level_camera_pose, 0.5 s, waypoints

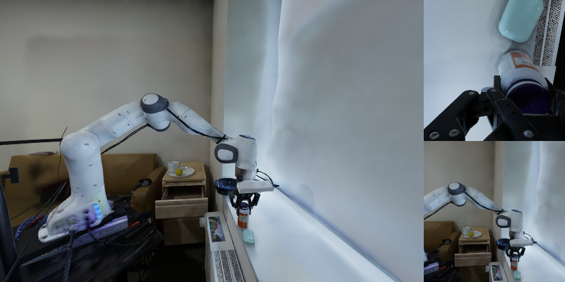R 148 397 567, 0 100 0, -99 0 -11, 50. Camera 702, 0 13 99, 100 -2 0
R537599392500600500401500489050

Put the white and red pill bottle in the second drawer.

R528590398500600500401500489010
